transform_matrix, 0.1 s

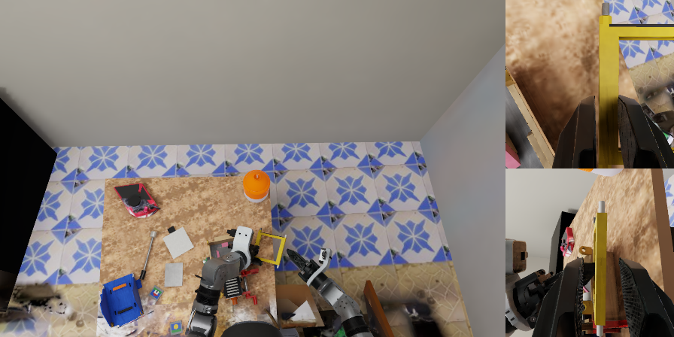R 305 -125 91, 75 62 -21, 2 -35 -94, 22. L 334 -21 59, 48 -45 -76, -33 -89 32, 12. Camera 73 13 1146, 44 -3 -90, -3 -100 2
right matrix: 0.658 0.019 0.753 0.305 -0.702 -0.346 0.623 -0.125 0.273 -0.938 -0.214 0.091; gripper: 0.022
left matrix: 0.816 -0.327 0.476 0.334 -0.095 -0.889 -0.448 -0.021 0.570 0.321 -0.757 0.059; gripper: 0.012

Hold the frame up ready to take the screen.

right matrix: 0.657 0.017 0.753 0.306 -0.703 -0.345 0.621 -0.124 0.270 -0.938 -0.215 0.090; gripper: 0.021
left gripper: 0.000
